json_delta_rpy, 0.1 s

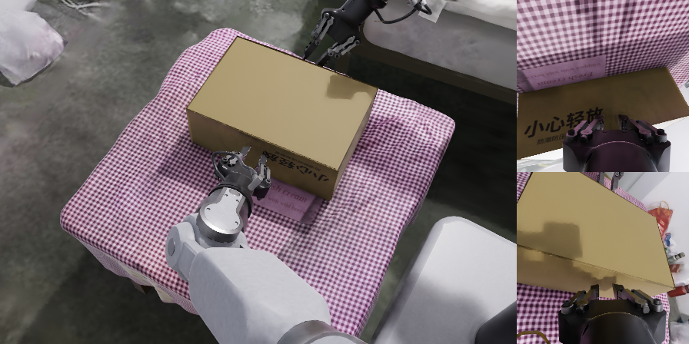R 584 -196 81, 35 62 -71, 84 13 52, 22. L 560 25 83, 27 -82 -50, 96 16 25, 22. Camera 284 457 869, 27 -43 -86, -85 -53 0

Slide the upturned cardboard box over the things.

{"right": {"position": {"x": -0.7, "y": 0.5, "z": -0.7}, "rotation": {"roll": -0.2, "pitch": -0.1, "yaw": 0.3}}, "left": {"position": {"x": -1.6, "y": 0.1, "z": 0.7}, "rotation": {"roll": -0.1, "pitch": 0.1, "yaw": 0.7}}}
